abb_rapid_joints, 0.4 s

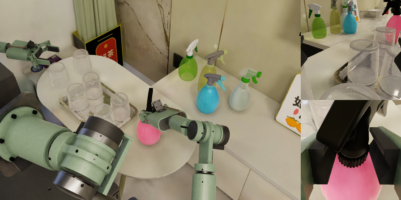R joints 112 -51 -92 -111 86 71 -30, 408 -210 147, 27 77 -58, 94 -33 0, 29. L joints 106 76 -96 -110 -114 46 88, 357 288 153, 49 -87 0, -87 -49 -1, 74. Camera -176 -764 1044, 50 47 -72, 69 -73 0
T_ROB_R: MoveAbsJ [111.8,-50.6,-92.3,-110.5,85.8,71.2,-30.2], vmax, fine, tool0;
T_ROB_R: g_MoveTo 28.7;
T_ROB_L: MoveAbsJ [106.4,76.5,-96.0,-110.0,-113.6,46.5,87.7], vmax, fine, tool0;
T_ROB_L: g_MoveTo 73.7;

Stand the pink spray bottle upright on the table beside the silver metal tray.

T_ROB_R: MoveAbsJ [111.3,-50.7,-92.5,-110.4,85.7,70.9,-30.4], vmax, fine, tool0;
T_ROB_R: g_MoveTo 21.2;
T_ROB_L: MoveAbsJ [106.7,76.3,-95.5,-110.4,-113.0,45.8,87.2], vmax, fine, tool0;
T_ROB_L: g_MoveTo 75.4;
